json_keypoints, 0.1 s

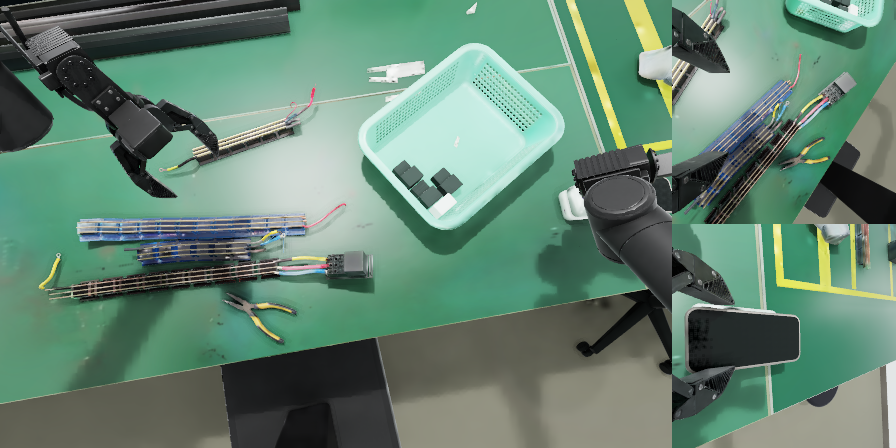R 327 -767 124, -5 -64 -77, -100 8 0, 78. L 479 45 228, -30 -25 -92, -62 79 -1, 96. Camera 234 -161 808, 20 -4 -98, -17 -99 0
{"right": {"points": [332.8, -691.1, 216.2, 375.8, -771.1, 123.8, 278.4, -763.6, 123.6]}, "left": {"points": [515.3, 74.5, 338.7, 443.2, 90.7, 227.8, 514.7, -0.6, 228.6]}}

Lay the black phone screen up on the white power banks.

{"right": {"points": [341.1, -693.1, 201.7, 362.8, -772.1, 109.6, 306.9, -767.7, 109.7]}, "left": {"points": [515.3, 74.5, 338.9, 443.4, 90.6, 227.9, 514.6, -0.4, 228.8]}}
